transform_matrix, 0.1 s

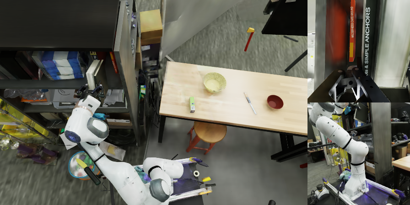R 427 300 681, 92 -24 -30, 24 97 -3, 50. Camera -170 107 1564, 44 -9 -89, -17 -98 1
matrix: -0.299 0.242 0.923 0.427 0.050 0.970 -0.238 0.300 -0.953 -0.025 -0.302 0.681; gripper: 0.050

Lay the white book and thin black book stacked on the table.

matrix: -0.252 0.248 0.935 0.378 0.053 0.969 -0.243 0.299 -0.966 -0.012 -0.257 0.693; gripper: 0.013
